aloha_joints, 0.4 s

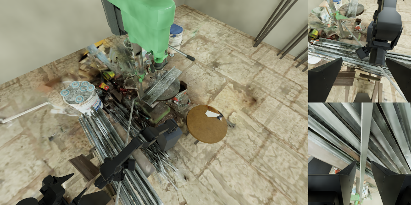R joints 14 135 118 -87 14 -44, 46 1 -2, 24 -23 -94, 71 71 1, 30. L joints -2 48 70 -63 -2 1, 47 176 242, 17 -75 -64, -98 -20 -3, 86. Camera -155 -87 896, 38 -34 -86, -66 -75 0
[-0.031, 0.830, 1.223, -1.093, -0.027, 0.010, 1.00, 0.239, 2.357, 2.056, -1.514, 0.245, -0.764, 0.34]

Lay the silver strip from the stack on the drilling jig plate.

[-0.031, 0.830, 1.223, -1.093, -0.027, 0.010, 1.00, 0.233, 2.372, 2.052, -1.506, 0.238, -0.771, 0.35]
